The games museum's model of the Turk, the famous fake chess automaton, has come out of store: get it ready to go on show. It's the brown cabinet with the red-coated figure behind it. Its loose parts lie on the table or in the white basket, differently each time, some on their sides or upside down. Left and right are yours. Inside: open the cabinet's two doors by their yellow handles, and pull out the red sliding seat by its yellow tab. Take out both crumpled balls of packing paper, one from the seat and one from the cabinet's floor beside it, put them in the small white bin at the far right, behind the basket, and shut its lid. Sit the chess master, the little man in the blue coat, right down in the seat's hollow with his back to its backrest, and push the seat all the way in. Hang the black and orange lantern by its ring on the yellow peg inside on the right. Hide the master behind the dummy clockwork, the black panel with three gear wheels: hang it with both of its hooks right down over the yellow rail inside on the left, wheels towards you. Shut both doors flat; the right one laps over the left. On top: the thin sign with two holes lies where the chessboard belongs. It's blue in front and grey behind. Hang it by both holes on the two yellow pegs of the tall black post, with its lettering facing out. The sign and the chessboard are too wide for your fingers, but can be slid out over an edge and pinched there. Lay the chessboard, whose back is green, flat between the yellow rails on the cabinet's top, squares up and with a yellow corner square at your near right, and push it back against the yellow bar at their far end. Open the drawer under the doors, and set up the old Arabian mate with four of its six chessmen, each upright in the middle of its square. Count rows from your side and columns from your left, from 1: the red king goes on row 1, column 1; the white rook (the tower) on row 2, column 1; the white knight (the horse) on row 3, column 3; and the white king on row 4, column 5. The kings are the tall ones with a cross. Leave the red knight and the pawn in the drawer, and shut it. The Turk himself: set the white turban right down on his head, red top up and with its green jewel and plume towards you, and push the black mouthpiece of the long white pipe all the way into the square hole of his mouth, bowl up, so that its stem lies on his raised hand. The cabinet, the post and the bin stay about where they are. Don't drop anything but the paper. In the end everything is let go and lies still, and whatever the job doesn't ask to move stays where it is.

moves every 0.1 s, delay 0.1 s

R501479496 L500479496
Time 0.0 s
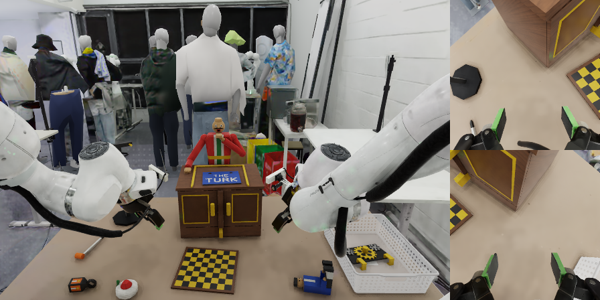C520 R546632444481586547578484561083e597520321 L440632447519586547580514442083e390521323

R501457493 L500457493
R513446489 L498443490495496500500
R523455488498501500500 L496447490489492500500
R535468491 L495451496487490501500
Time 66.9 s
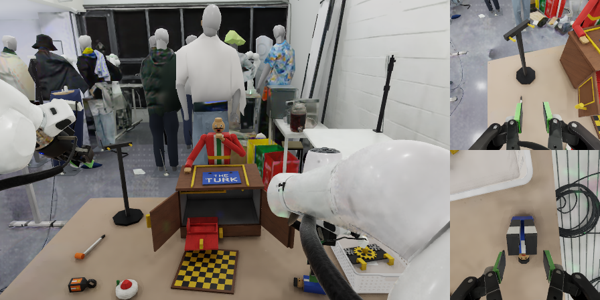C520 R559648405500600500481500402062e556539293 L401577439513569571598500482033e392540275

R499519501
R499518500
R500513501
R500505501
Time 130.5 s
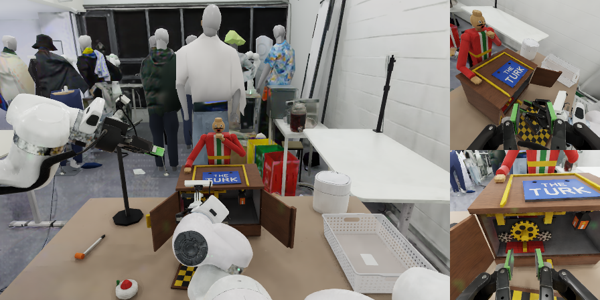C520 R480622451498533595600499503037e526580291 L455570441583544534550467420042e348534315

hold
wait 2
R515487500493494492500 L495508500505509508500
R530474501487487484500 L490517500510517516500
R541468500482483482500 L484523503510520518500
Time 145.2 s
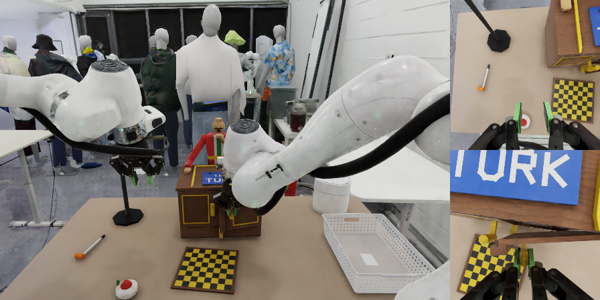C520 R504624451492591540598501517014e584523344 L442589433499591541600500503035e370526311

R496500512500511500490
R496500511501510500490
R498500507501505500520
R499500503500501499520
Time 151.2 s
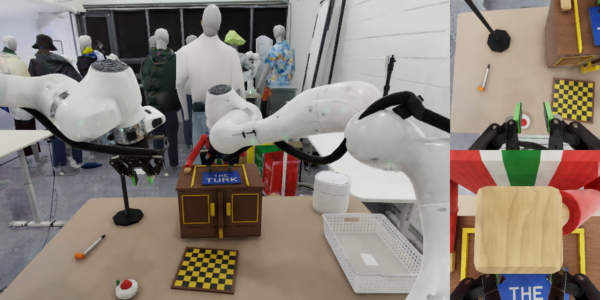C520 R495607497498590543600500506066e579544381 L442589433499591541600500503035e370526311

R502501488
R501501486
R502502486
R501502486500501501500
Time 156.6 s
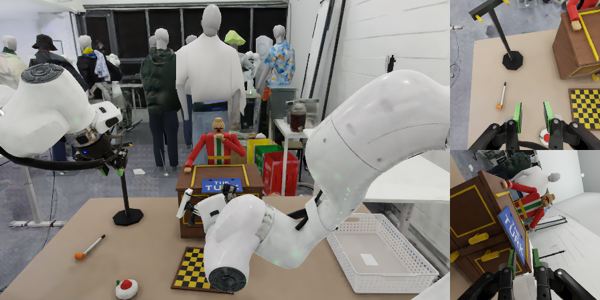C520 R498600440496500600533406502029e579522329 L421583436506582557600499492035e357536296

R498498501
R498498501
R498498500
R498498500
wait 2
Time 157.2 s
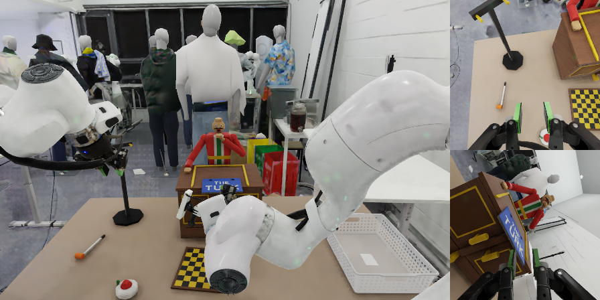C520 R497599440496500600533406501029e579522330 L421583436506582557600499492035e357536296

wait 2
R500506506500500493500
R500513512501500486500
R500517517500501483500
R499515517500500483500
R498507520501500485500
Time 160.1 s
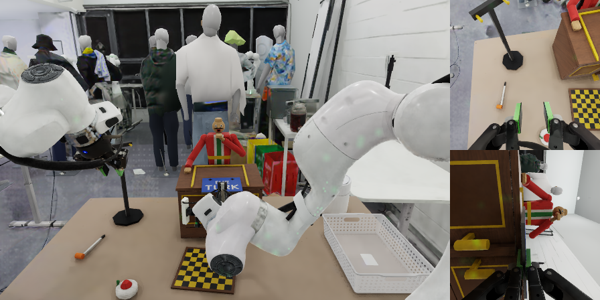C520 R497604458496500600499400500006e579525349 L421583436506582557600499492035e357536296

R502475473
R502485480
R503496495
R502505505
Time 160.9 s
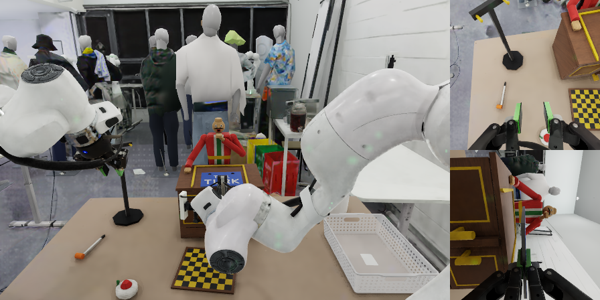C520 R497598451496500600499400500006e579522337 L421583436506582557600499492035e356536296

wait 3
R486487493496497499494 L505497499495501490500
R472473486493494499494 L509494498491502480500
R465460481492492499494 L509492498489504475500
R471464483491493499494 L508494497490503476500
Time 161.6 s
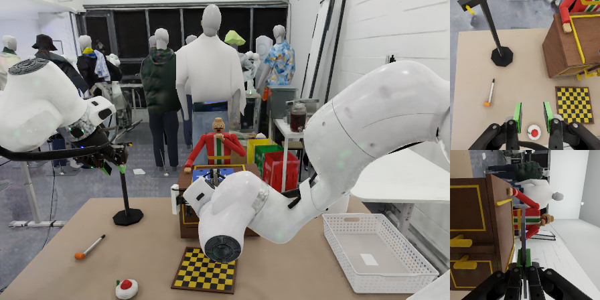C520 R487588445489507599498400507006e580522329 L424581436526584548596475492035e350538300

R474469486490492499494 L508494497490503476500
R472464486490491499494 L506494498490503476500
R472464484491491498494 L505493498490504476500
R472464484490492498494 L505493498490504476500
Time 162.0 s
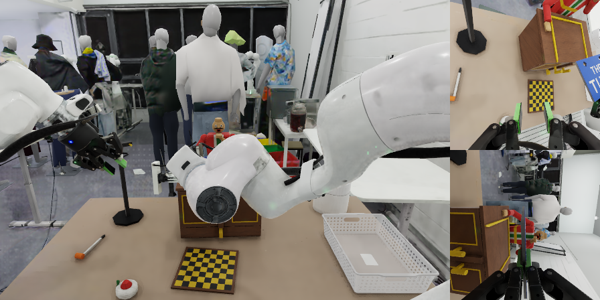C520 R475573439477520595494402520006e581522318 L426579435556576535581442496035e339544305

R478469485492494499494 L505492498490503476495e478518512
R484473485493495499494 L504492499491503476495e479519511
R490483488495496499494 L504492498491503477500
R492486492497497499494 L504491499491503476500
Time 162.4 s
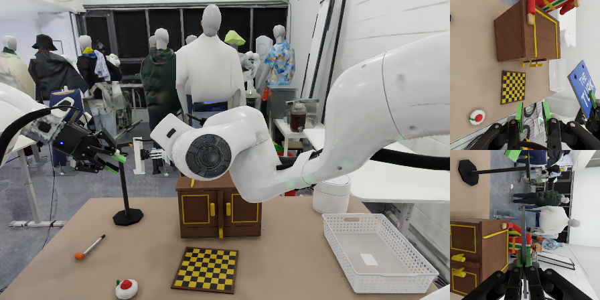C520 R467562432470530591491405529006e583522315 L428576434580556522557418504029e329553311

R497494498 L505491499491503476500
L504490499491502475500
L504489498491502476500
L503487497491502476500
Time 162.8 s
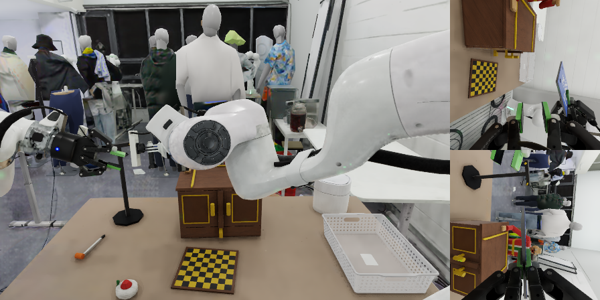C520 R467560431469531590490405529006e583522315 L430573434594532513530406515029e321564316

L504483496491502476500
L505479494491502476500
L517484496494501483500
L527489499497500491500
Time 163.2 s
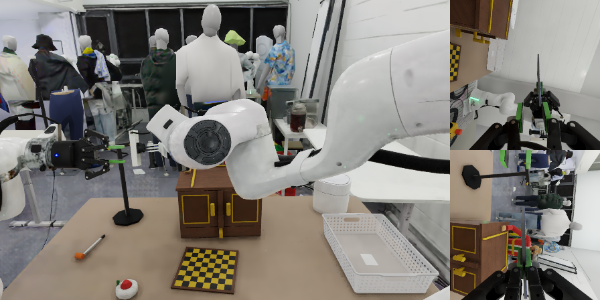C520 R467560432469531590490405529006e583522315 L432566432600500507498404528029e314578322

L527492502499499496500e500496518
L518492502499499496500
L504497501
hold
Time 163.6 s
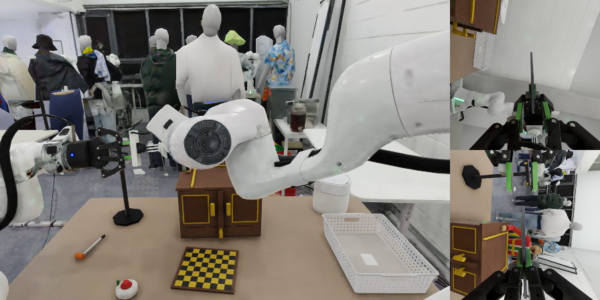C520 R467561432469531590490405529006e583522315 L442563432600494507492405531029e313580329

L498498500
L498498500
L499499499
hold
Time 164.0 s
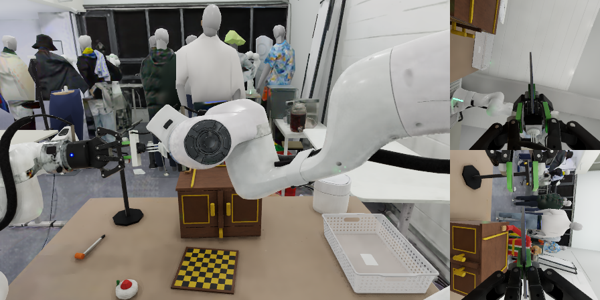C520 R467561432469531590490405529006e583522315 L441563432599493507491405531029e313580328

hold
hold
hold
L512499501501500500500
L522498502
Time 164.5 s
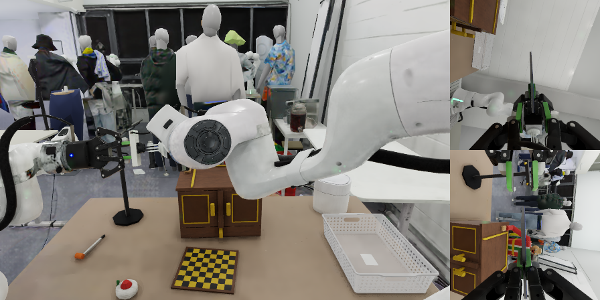C520 R467560432469531590490405529006e583522315 L442563432599493507491405531029e313580329

L526498503502500499500
L518499504
L510499502
L508500501e503493506
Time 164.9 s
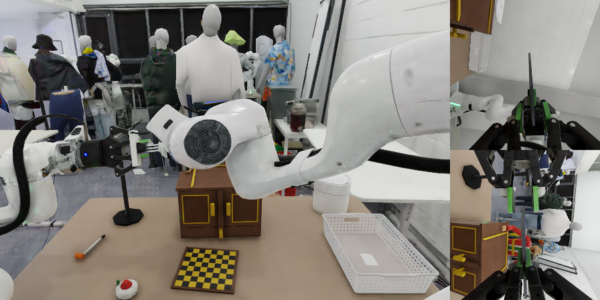C520 R467560432469531590490405529006e583522315 L450562432599492507490405529029e313580337

L510500501e503492507
L510500502
L507499502
L506499501
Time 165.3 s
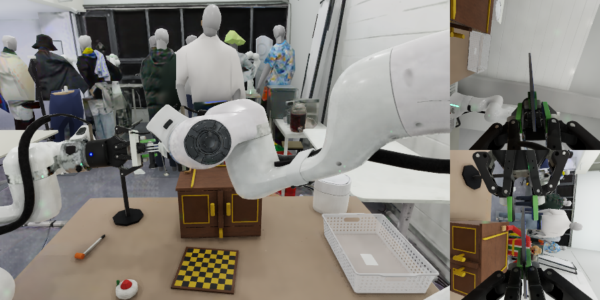C520 R467560432469531590490405529006e583522315 L454562433599492507490405529029e314578339

L507500501
L507500501
L505500501
hold
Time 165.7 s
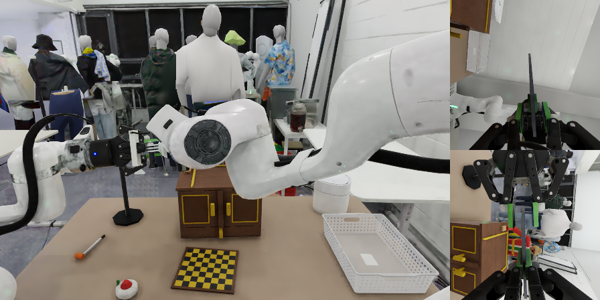C520 R467560432469531590490405529006e583522315 L456562433599492507490405529029e315578341

L499500501500500501471
L499500501500500501471
L500500500500500501474
L500500500500501500483
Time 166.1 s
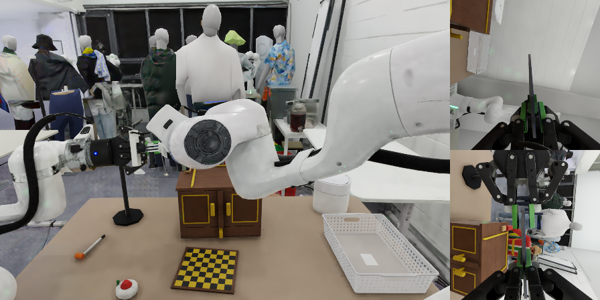C520 R467560432469531590490405529006e583522315 L456562433599492508491405528013e315578341

L500501500500501500492
L500500500500500500495
L501500500500500500495
L501500500500500500495
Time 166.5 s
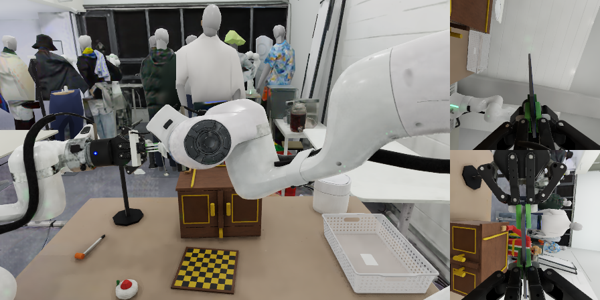C520 R467560432469531590490405529006e583522315 L456562433599492507491405529006e315578341

hold
hold
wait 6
R500500500500500500516
R500500500500500500516
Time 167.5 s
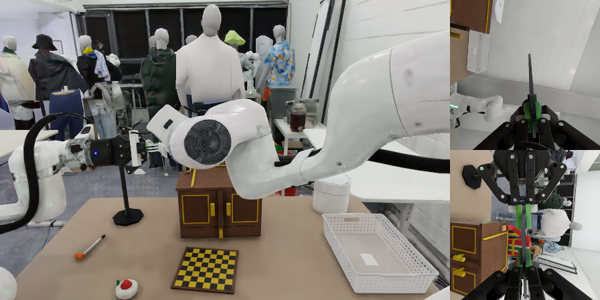C520 R467561432469531590490405529006e583522315 L456562433599492507491405529006e315578342

R500500500500500500516
R501501500500500500507 L497500502
L497500502
hold
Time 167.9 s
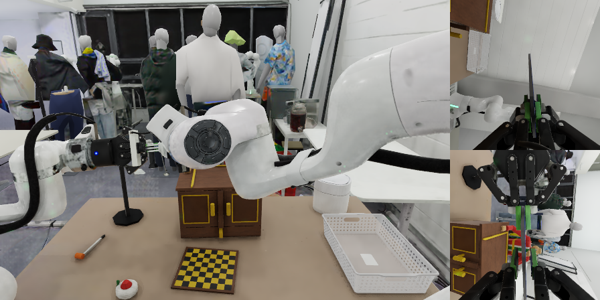C520 R467561432469531590490405529022e583522315 L456562433599492507491405529006e315578342

hold
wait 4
R502497493
R505494485
R508492476
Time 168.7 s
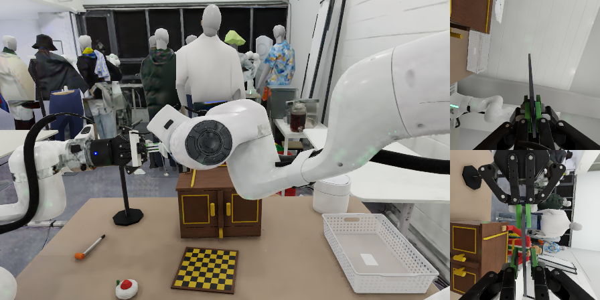C520 R467560430469531590490405529022e584522313 L456562433599492507491405529006e315578342

R509493476
R508495481
R504498491
R503499492
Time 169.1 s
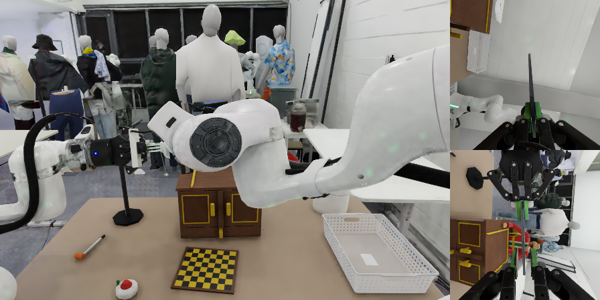C520 R470557422469530590491405529022e588523304 L456562433599492507491405529006e315578342

R503498491
R504496489
R504498491
R503499494
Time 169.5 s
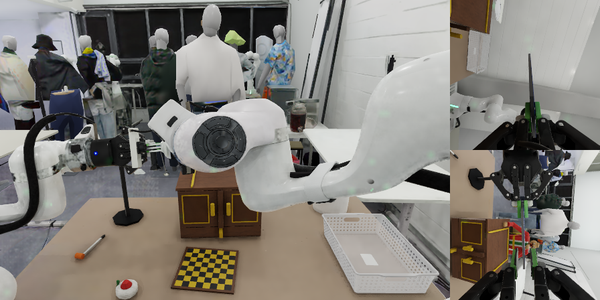C520 R471556418469530590491405529022e590524301 L456562433599492507491405529006e315578342

R503499494
R503498493
R503499493
R502499496
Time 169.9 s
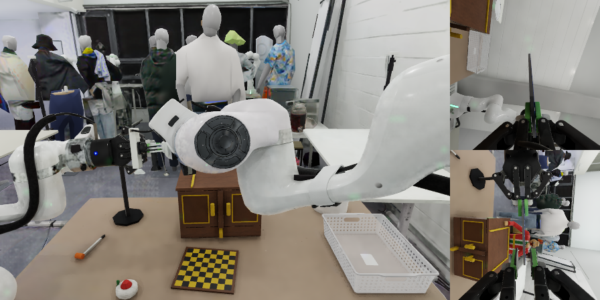C520 R472555416469530590491405529022e591524299 L456562433599492507491405529006e315578342

R501500498
hold
hold
hold
hold
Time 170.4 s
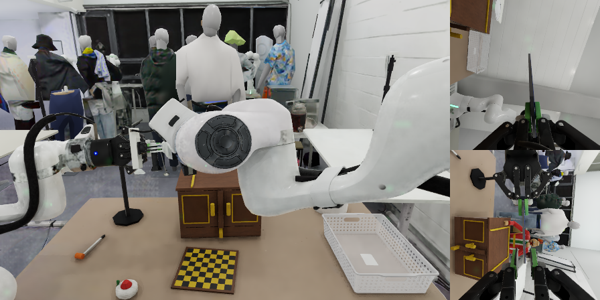C520 R472555415469531590490405529022e592525299 L456562433599492507491405529006e315578342

hold
hold
L489508514514496505495
L477516528529492509495
L469520534532491512495
